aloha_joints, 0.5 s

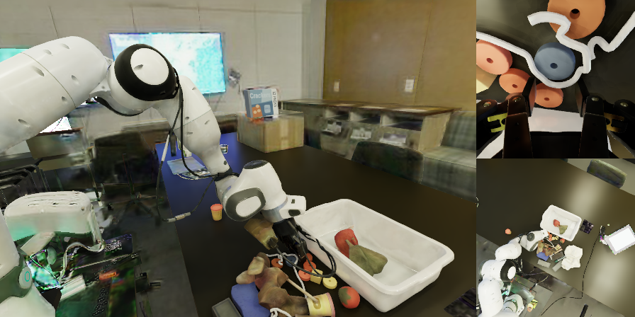R joints 29 62 -18 -102 29 178 -10, 675 65 17, 34 -13 -93, -3 99 -15, 45. Camera 290 -446 557, 35 88 -31, 92 -38 -6
[0.512, 1.074, -0.321, -1.783, 0.512, 3.101, -0.172, 0.51]

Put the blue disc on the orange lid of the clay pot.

[0.279, 0.977, -0.096, -1.887, 0.513, 3.186, -0.317, 0.50]
